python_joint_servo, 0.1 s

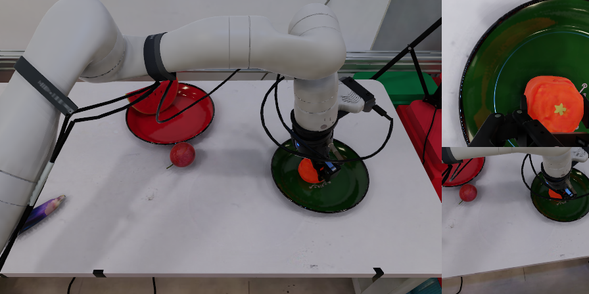R joints -147 -88 -14 -65 -72 -77 30, 641 -167 24, 22 -13 -97, -51 -86 0, 58. Camera 151 -213 643, 54 34 -77, 51 -86 -2
arm.servo_j([-2.570, -1.539, -0.243, -1.132, -1.258, -1.341, 0.527])
arm.gripper.move(0.058)

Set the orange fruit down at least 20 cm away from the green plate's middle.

arm.servo_j([-2.570, -1.541, -0.243, -1.133, -1.258, -1.341, 0.529])
arm.gripper.move(0.017)
